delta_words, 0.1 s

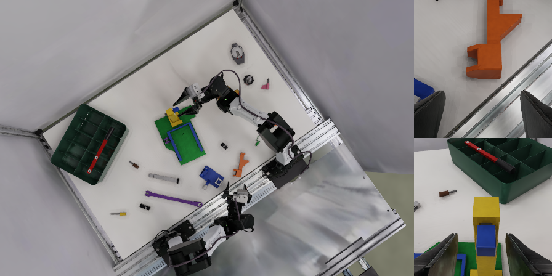R -116 1207 208, -90 0 -43, -43 1 90, 45. L 135 1371 -107, 14 35 93, 99 -1 -15, 67. Camera 1425, 0 100 8, 100 0 0

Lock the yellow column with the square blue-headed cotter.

R left 6 up 1 near 1 tipaway 0 open 1 L right 0 open 1
